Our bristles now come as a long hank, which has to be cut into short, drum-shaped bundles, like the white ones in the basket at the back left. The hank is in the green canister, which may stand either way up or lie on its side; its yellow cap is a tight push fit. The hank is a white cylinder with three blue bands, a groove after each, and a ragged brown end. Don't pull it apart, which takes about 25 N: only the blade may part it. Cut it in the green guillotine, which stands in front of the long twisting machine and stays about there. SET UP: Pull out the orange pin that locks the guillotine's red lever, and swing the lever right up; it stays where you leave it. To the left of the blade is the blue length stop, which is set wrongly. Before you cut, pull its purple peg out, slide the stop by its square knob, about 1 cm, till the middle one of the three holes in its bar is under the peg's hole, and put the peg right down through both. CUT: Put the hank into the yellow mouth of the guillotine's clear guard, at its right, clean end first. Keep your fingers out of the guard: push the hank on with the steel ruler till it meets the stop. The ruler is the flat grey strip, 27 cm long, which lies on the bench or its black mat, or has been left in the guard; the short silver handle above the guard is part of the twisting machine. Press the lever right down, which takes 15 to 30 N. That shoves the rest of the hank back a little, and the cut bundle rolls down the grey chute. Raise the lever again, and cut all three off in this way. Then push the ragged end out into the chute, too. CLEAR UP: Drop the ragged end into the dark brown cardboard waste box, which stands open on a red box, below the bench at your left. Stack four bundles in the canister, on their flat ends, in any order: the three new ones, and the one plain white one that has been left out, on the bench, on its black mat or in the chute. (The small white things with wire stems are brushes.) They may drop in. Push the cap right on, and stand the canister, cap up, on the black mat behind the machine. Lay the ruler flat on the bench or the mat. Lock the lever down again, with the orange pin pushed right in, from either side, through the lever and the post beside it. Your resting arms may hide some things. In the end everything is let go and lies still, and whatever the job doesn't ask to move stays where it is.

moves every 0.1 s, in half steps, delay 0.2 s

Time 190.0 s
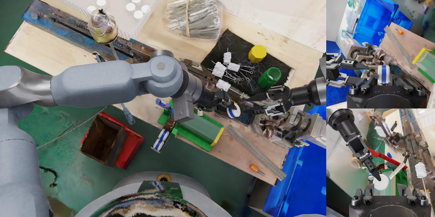C575 R559697300421561500536548580051e622583242 L551700297572570493430571491027e409649291

L508502503
L506498499
L506498497
L506498497
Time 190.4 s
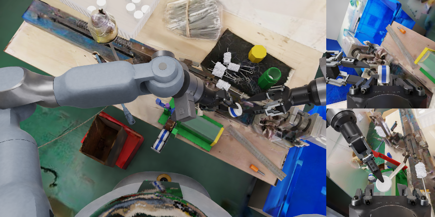C575 R559697300421561500536548580051e622583242 L552701298572569494431571489027e410650291

L506498497
hold
hold
hold
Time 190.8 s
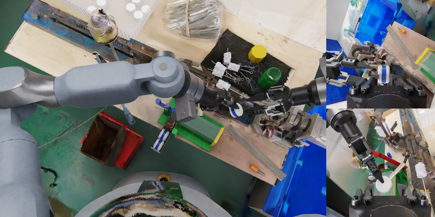C575 R559697300421561500536548580051e622583242 L553701298572569494431571489027e410650291

hold
R493504495
R488508487
R480514488
R477516493
R477514497
R480510499
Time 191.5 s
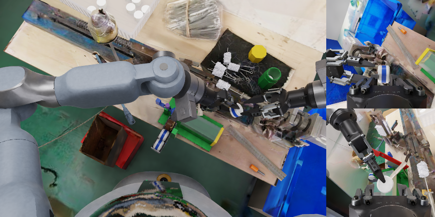C575 R557700298421561500537548580052e622583242 L553701298572569494431571489027e410650291

R488506502498500502478
R494502501498500502478
R500500502500500500484
R498498500500498500490
